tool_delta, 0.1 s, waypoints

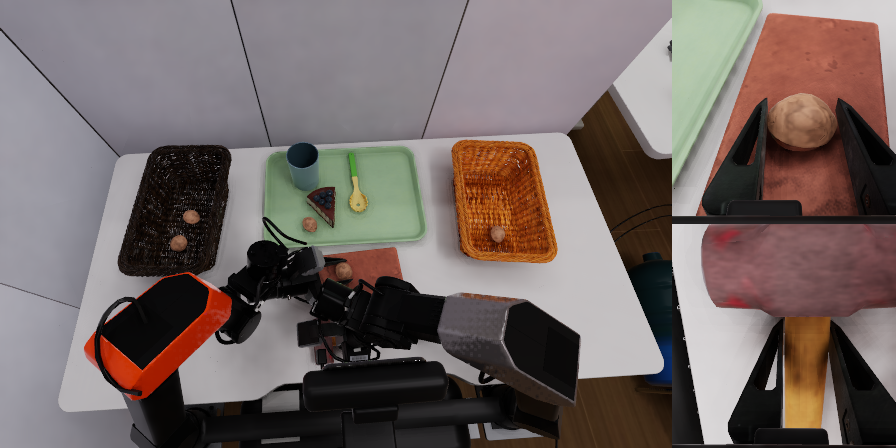R 14 749 94, -31 95 -3, -11 0 99, 24. L 12 705 220, 92 29 28, 29 0 -96, 39. Camera 766, 0 91 42, 100 0 0

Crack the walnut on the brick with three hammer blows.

R497494478507507511476 L500500500500498500461
